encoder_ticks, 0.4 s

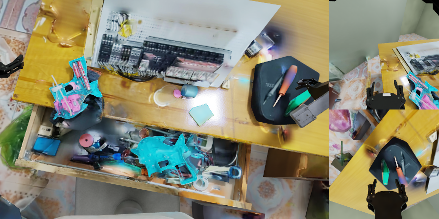R joints 115 85 -129 -86 -13 -31 68, 369 -525 209, 10 -9 -99, 83 56 3, 67. L joints 8 20 -20 -117 1 53 -42, 469 317 239, 79 -24 -57, -30 -95 -1, 70. Camera 153 0 966, 23 -12 -97, -3 -99 12
3359,3016,576,1064,1895,1698,2820,67,2134,2277,1823,719,2058,2649,1568,70

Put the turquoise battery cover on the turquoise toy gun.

3361,3005,578,1047,1905,1725,2827,68,2134,2277,1823,719,2058,2649,1568,70
